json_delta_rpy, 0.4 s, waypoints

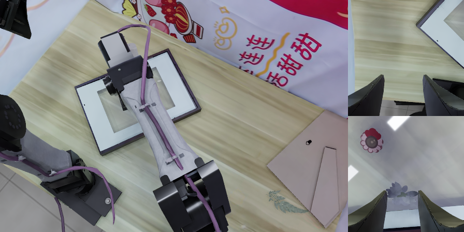R 259 229 53, 20 28 -94, 77 -63 -2, 33. L 204 459 270, 36 5 -93, 18 -98 1, 42. Camera 103 2 699, 26 17 -95, 55 -83 0

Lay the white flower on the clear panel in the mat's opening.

{"right": {"position": {"x": -2.3, "y": 1.4, "z": -13.8}, "rotation": {"roll": -1.3, "pitch": -0.4, "yaw": -0.6}, "grip": 0.00}, "left": {"position": {"x": 0.1, "y": -0.5, "z": -0.2}, "rotation": {"roll": 0.0, "pitch": 0.0, "yaw": -0.1}, "grip": 0.49}}
